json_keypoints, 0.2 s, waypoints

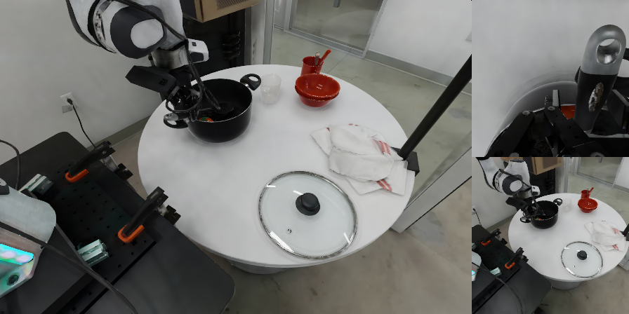R 449 85 128, 0 0 -100, -12 99 0, 52. Camera 127 -382 563, 49 43 -76, 63 -78 -4
{"arm": {"points": [449.1, 85.7, 248.4, 453.4, 49.4, 128.5, 444.8, 121.1, 128.2]}}

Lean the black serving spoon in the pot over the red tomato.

{"arm": {"points": [446.8, 85.7, 248.7, 451.5, 49.6, 128.8, 442.8, 121.3, 128.6]}}
